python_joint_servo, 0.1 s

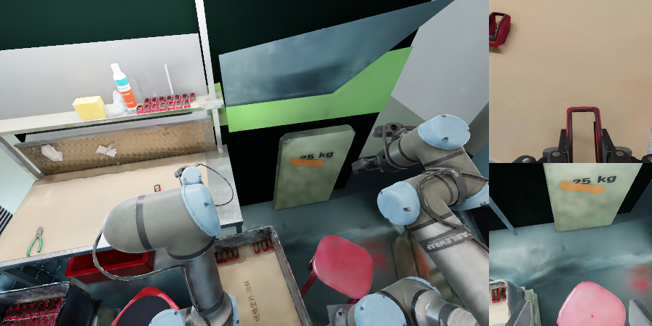R joints -73 -55 -111 -78 82 15, 380 -365 427, 49 -1 -87, -1 -100 1, 88. L joints -79 -108 -123 -13 99 -16, 596 330 85, 43 24 -87, 48 -88 0, 30. Camera -110 67 987, 71 -2 -71, -6 -100 -3
right.servo_j([-1.274, -0.958, -1.938, -1.354, 1.439, 0.270])
right.gripper.move(0.088)
left.servo_j([-1.375, -1.883, -2.142, -0.221, 1.727, -0.276])
left.gripper.move(0.030)

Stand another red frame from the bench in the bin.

left.servo_j([-1.448, -1.777, -2.297, -0.168, 1.741, -0.291])
left.gripper.move(0.012)
